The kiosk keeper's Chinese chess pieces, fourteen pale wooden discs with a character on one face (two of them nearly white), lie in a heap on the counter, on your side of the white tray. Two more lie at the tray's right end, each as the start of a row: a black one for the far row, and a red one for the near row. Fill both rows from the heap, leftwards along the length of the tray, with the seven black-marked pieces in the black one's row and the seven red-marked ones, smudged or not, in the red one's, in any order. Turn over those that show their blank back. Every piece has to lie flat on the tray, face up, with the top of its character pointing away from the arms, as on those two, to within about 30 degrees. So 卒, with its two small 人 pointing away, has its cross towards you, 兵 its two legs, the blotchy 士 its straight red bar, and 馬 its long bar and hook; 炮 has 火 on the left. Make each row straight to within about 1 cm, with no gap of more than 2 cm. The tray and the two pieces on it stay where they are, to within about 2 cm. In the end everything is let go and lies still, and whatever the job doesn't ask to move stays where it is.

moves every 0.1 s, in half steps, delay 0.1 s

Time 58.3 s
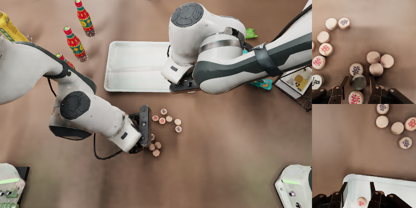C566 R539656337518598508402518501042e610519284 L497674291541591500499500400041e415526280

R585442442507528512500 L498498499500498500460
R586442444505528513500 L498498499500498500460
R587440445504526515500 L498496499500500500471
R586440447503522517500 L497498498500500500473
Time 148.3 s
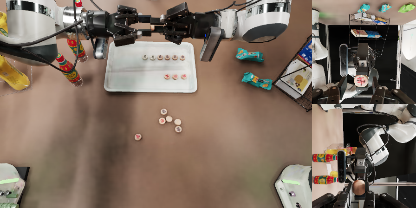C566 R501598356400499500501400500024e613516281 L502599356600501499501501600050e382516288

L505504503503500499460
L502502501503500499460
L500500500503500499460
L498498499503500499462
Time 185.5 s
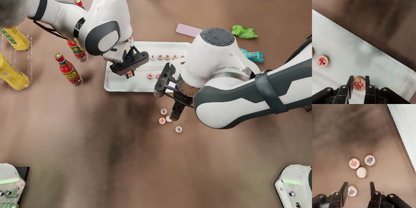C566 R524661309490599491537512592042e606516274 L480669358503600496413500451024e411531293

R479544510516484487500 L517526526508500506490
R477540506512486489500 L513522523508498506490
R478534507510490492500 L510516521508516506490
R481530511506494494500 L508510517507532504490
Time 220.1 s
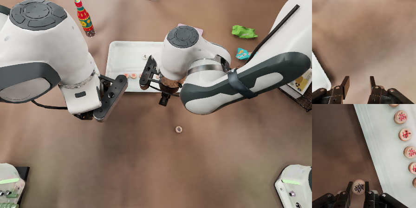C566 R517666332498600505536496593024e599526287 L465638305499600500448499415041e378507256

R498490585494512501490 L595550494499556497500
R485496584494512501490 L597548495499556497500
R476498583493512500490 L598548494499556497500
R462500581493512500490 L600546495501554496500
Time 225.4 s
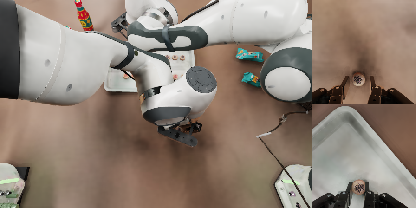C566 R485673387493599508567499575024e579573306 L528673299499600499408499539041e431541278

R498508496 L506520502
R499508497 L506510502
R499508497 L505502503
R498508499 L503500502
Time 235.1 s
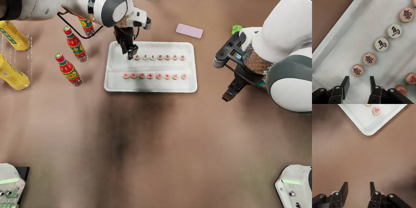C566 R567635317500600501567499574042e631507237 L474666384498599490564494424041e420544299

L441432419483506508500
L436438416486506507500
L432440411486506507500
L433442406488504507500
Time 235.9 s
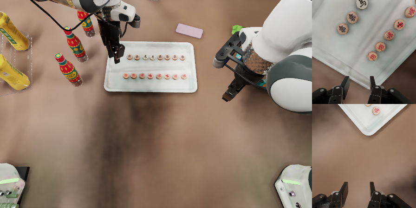C566 R567635317500600501567499574042e631507237 L463651365494597477562485423041e410528290

L429450397
L429454397505500503500
L431458398508498503500
L433462399512496501500
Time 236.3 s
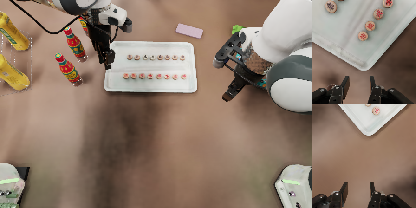C566 R567635317500600501567499574042e631507237 L456645353493597475560485422041e402520282

L436466399514494497500
L437470397517492497500
L437470397519492496500
L438472395521492495500
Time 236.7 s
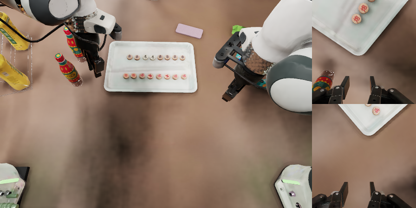C566 R567635317500600501567499574042e631507237 L449640342493598480561489422041e391512273

L442474396522492493500
L455482417517494492500
L462486421517494492500
L468490430517494492500
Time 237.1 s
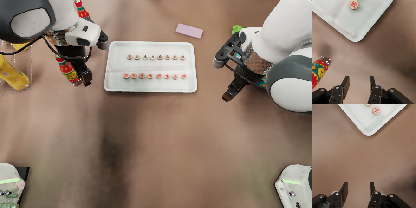C566 R567635317500600501567499574042e631507237 L443637333495599487563493422041e379508265

L473494436516494494500
L477494441514496493500
L481496453512496493500
L482498459511496495500e450498457
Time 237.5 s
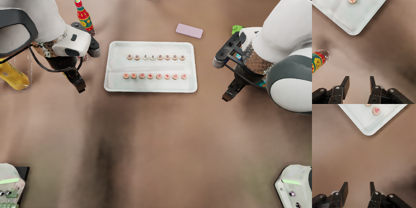C566 R567635317500600501567499574042e631507237 L440636326497600492563496423041e370507259

L483498464511496495500e456500458
L484500467512496496500
L482500469512494496500
L481500468512494496500
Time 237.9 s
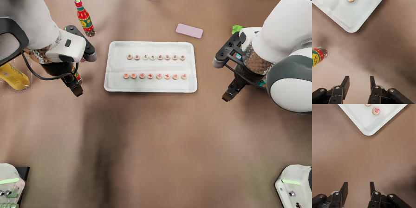C566 R567635317500600501567499574042e631507237 L439635322498600496564498423041e366507254

L481500471509496497500
L485502476508496496500
L488502482507496497500
L490504486507496497500
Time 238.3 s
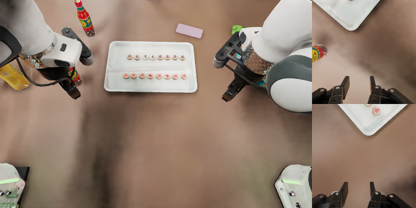C566 R567635317500600501567499574042e631507237 L438635320499600497564498423041e363507252

L492506487507496497500
L492506487507496497500
L492504487
L494500491
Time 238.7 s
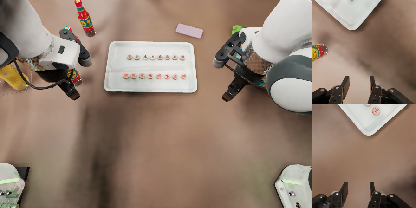C566 R567635317500600501567499574042e631507237 L437635320500600499565500424041e362507251

L499498494
hold
hold
hold
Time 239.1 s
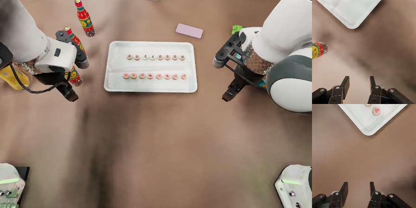C566 R567635317500600501567499574042e631507237 L436635319501600501566500425041e360507249

L503502502
L503502502
L503502502
L503502502
L503502502
L503502502
L503502502
L503502502
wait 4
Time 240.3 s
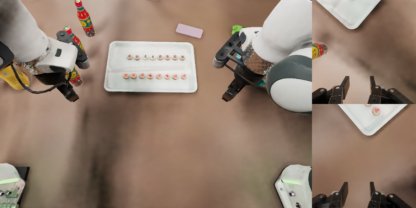C566 R567635317500600501567499574042e631507237 L437635319501600500565500424041e360507250

hold
hold
hold
hold
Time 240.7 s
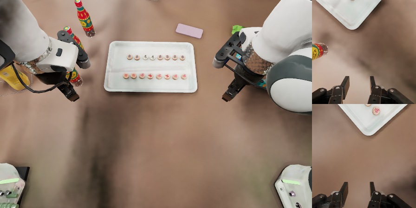C566 R567635317500600501567499574042e631507237 L437635319500600500565500424041e361507250

done
